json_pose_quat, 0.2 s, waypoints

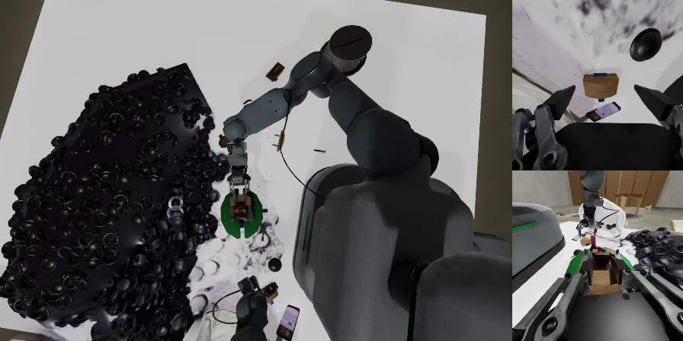R 304 -61 202, -19 93 -30, 97 22 6, 33. L 152 293 78, -18 13 -98, -75 -66 5, 100. Camera 246 -89 1187, 2 -12 -99, -99 -16 0
{"right": {"position": [0.304, -0.061, 0.202], "rotation": [0.446, -0.490, -0.640, -0.389], "gripper": 0.033}, "left": {"position": [0.152, 0.293, 0.078], "rotation": [0.022, -0.906, 0.409, 0.110], "gripper": 0.100}}

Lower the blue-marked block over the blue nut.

{"right": {"rotation": [0.446, -0.490, -0.641, -0.389]}, "left": {"position": [0.141, 0.303, 0.072], "rotation": [0.039, -0.906, 0.407, 0.114], "gripper": 0.101}}
